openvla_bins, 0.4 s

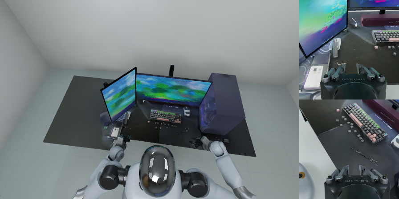R 351 348 1330, -38 3 92, 67 -67 30, 28. L -190 290 1343, 12 -28 95, 98 16 -8, 31. Camera 1426, 3 -55 -83

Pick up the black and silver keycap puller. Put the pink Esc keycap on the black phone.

127 117 145 118 123 89 69 158 117 147 125 123 119 77
